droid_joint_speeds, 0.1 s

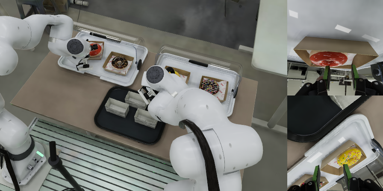R joints 20 -7 11 -142 -40 154 -75, 481 -155 100, 48 -7 -87, 56 79 25, 48. L joints -13 6 8 -133 83 161 69, 610 364 62, 61 29 -74, -49 87 -7, 48. Camera -245 -293 1142, 52 19 -84, 35 -94 0

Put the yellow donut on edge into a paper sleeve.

[-0.09, 0.34, -0.08, 0.30, -0.58, 0.12, -0.56, 0.45, 0.00, 0.00, 0.00, 0.00, 0.00, 0.00, 0.00, 0.46]
